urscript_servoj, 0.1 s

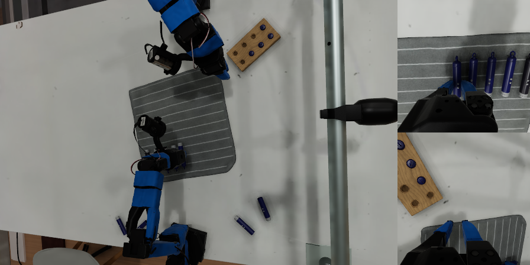R joints -28 -13 27 55 -13, -115 -109 84, -19 32 -93, -23 90 36, 14. L joints -13 22 5 62 99, 29 84 19, 0 -2 -100, 98 19 0, 11. Camera -263 -25 665, 34 7 -94, -94 -1 -34
servoj([-0.4819, -0.2260, 0.4650, 0.9520, -0.2198]) # right
rq_move(224) # right
servoj([-0.2302, 0.3807, 0.0838, 1.0810, 1.7198]) # left
rq_move(229) # left

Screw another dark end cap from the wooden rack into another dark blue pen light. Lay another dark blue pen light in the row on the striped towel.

servoj([-0.4923, -0.2247, 0.4654, 0.9646, -0.2173]) # right
servoj([-0.2268, 0.3969, 0.0950, 1.0944, 1.7231]) # left
rq_move(255) # left
